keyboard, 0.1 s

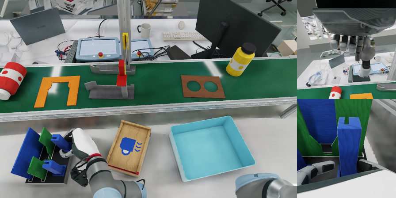R -328 743 253, -93 38 -1, -1 0 100, 40, tips -27 90 210, -26 150 213, -33 93 138, -54 91 136, -77 93 132. L -385 223 433, -1 100 1, -7 -1 100, 40, tips 5 98 201, 7 158 201, 21 107 130, 41 110 127, 63 116 119. Camera 825, 4 83 56, 100 -5 0

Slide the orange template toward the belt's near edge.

R> d3 r2 z8 L> x17 thumb 0 4 -2 index 0 -4 -2
